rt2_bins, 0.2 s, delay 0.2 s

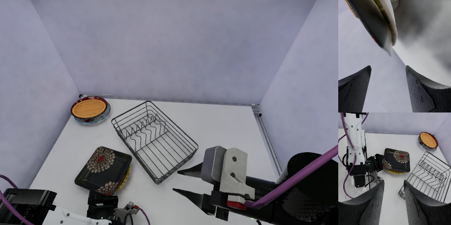R 62 -80 461, 26 95 -18, 95 -21 23, 30. L 129 235 69, 81 35 -47, -54 13 -83, 55. Camera -71 -63 800, 68 3 -74, 6 -100 1

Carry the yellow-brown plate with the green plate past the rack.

0 128 128 128 128 128 127 173 128 128 128 129 128 128 100
